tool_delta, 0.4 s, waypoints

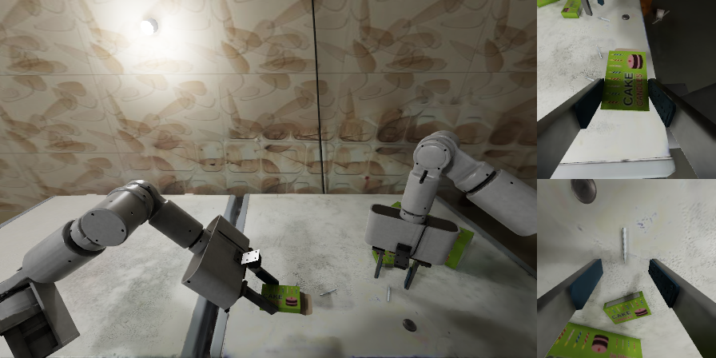R 300 467 402, 0 100 0, -88 0 47, 58. L 3 422 323, 70 71 -4, -5 -1 -100, 51. Base. Camera 504, 0 44 90, 100 1 0

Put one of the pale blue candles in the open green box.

R500499504500500499484 L500500500500500500497
